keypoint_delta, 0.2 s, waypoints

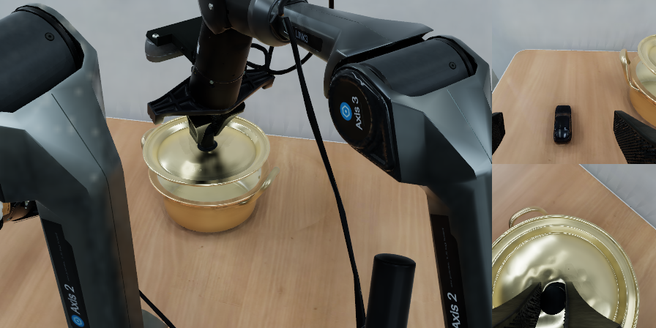R -55 455 659, -20 93 31, 85 0 52, 22. L -252 483 588, 14 48 86, 99 -2 -15, 99. Camera 590, 0 62 79, 100 0 0

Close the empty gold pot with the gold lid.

R501510503520500515483500492 L500500500504500499496500501
